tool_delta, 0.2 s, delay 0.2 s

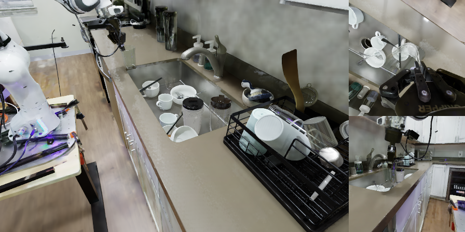R -296 366 1073, 25 97 3, -81 19 56, 9. Camera 499, 0 62 78, 100 0 0

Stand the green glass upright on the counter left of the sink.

R486572482499499501491
